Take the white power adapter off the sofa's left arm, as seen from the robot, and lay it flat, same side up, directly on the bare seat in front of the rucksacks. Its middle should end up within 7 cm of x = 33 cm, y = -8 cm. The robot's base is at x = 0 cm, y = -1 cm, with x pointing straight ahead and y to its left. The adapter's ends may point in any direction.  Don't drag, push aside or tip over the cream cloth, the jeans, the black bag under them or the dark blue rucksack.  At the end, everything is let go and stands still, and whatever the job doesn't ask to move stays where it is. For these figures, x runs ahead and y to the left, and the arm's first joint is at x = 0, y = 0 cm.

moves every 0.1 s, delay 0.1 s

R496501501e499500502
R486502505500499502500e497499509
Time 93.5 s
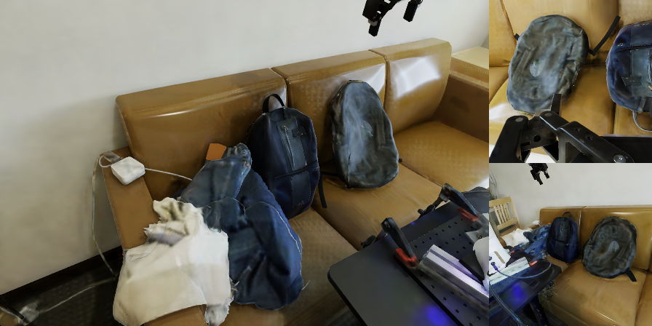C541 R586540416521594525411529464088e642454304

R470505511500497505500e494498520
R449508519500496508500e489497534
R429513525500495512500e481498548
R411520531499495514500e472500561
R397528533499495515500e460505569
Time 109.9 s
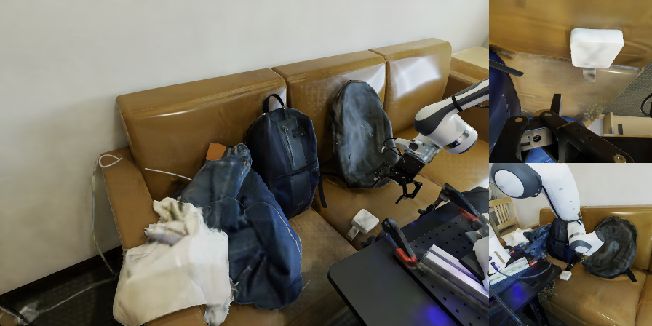C541 R635675410447574457563501423088e693526379

R500503500
R501503501
R501503501
R500503501
R500502501
R500502501
R501502501
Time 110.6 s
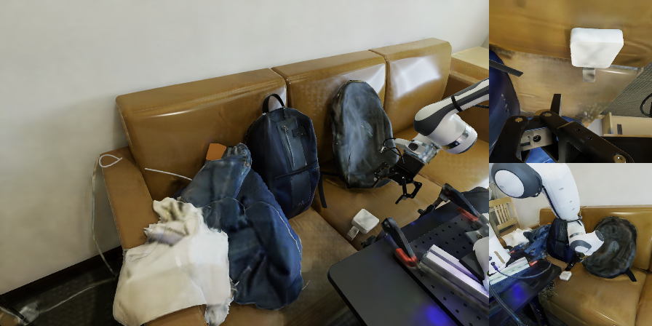C541 R635675409448574457564500423088e692526379

R501502501
R501502501
R501502501
R501502501
R501502501
R501502501
R500502500
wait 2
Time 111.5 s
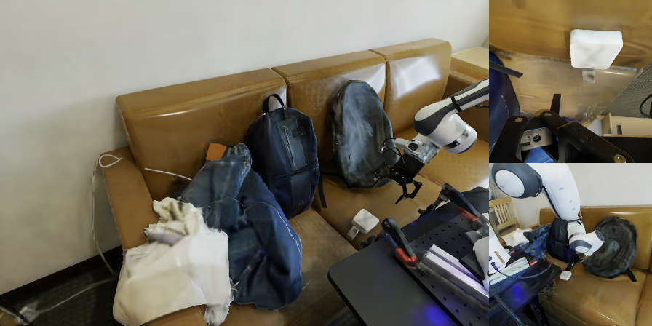C541 R635675410448574457564500423088e692526379

hold
hold
hold
hold
hold
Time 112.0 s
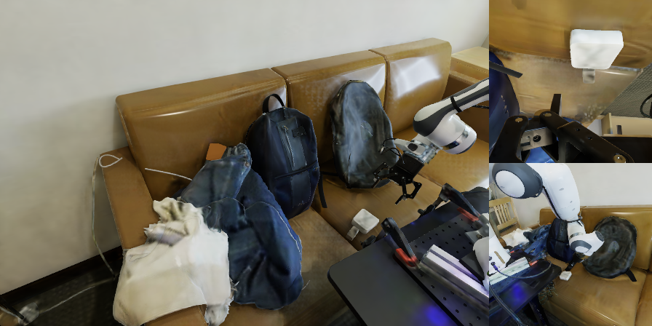C541 R635676410448574457564500423088e692526379

hold
hold
hold
hold
hold
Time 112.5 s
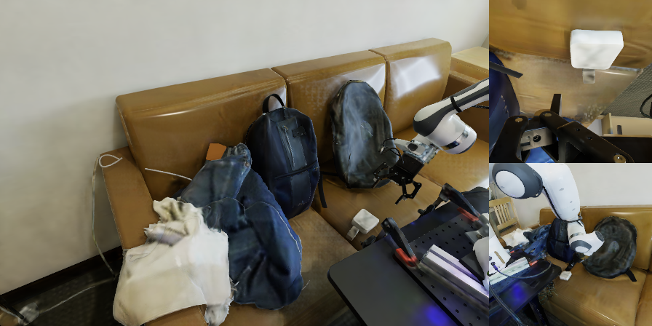C541 R635676410448574457564500423088e692526379

done
